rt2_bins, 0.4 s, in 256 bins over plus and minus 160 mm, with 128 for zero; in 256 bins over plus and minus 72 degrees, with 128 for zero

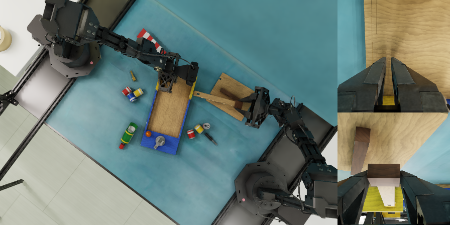R 218 -205 56, -18 55 -81, -94 -34 -2, 29. L 156 77 31, 10 -25 -96, -93 -37 0, 0. Camera -27 -23 1068, 5 3 -100, 59 -81 0

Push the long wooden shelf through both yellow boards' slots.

0 128 128 128 128 128 128 255 127 131 121 128 128 128 255
